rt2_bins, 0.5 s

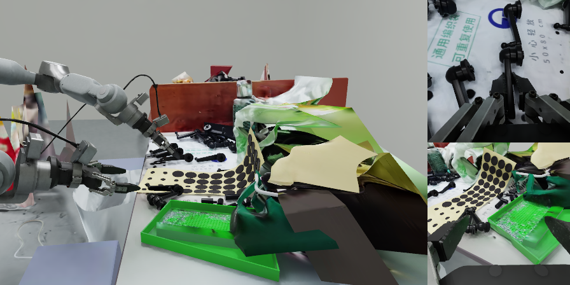R 539 -329 129, 92 26 -30, 27 -96 -2, 100. L 707 79 20, 68 -13 -72, -2 -99 15, 10. Camera 519 -1175 505, 23 92 -32, 97 -25 0

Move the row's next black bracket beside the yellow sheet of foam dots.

0 128 128 128 128 128 128 0 128 128 133 128 128 128 179
